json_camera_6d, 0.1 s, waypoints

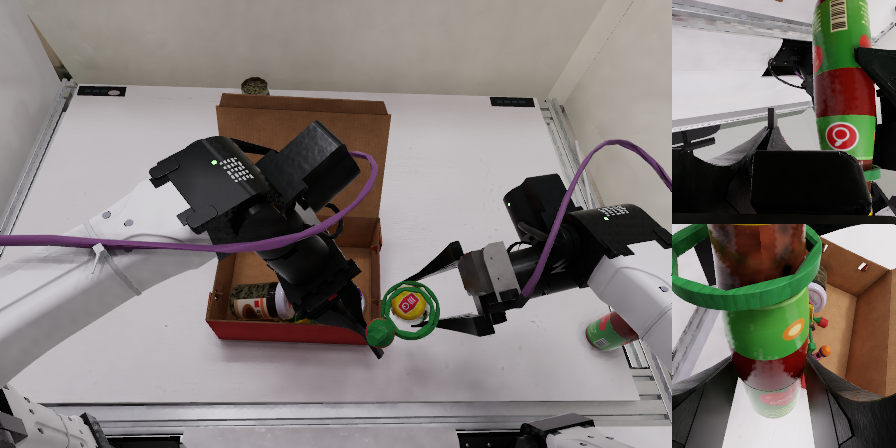R 101 101 530, -95 28 14, -24 -94 24, 52. L 22 111 488, 45 55 70, 80 -60 -4, 5. Camera 702, 4 -51 -86
{"right": {"position": [0.101, 0.101, 0.530], "rotation": [-0.201, -0.190, -0.961, -0.241, -0.941, 0.236], "gripper": 0.052}, "left": {"position": [0.022, 0.111, 0.488], "rotation": [-0.398, -0.577, 0.713, 0.799, -0.600, -0.039], "gripper": 0.005}}

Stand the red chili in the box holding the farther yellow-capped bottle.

{"right": {"position": [0.101, 0.101, 0.529], "rotation": [-0.199, -0.190, -0.961, -0.241, -0.941, 0.236], "gripper": 0.011}, "left": {"position": [0.023, 0.106, 0.499], "rotation": [-0.409, -0.591, 0.695, 0.800, -0.598, -0.038], "gripper": 0.000}}
